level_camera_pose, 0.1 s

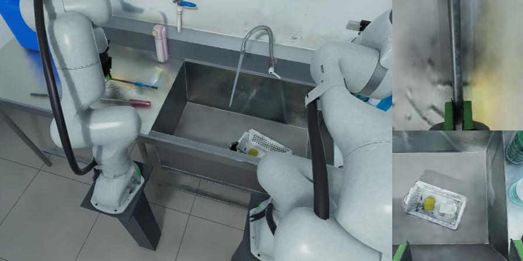R 448 571 617, 14 87 47, 96 -1 -26, 88. L -449 932 1009, 1 100 1, 26 -2 97, 9. Camera 1313, 0 81 58, 100 0 0
R612643404514587547596499474088 L388733502501600501526498597009

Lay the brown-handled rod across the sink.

L398724495501600500536500593000
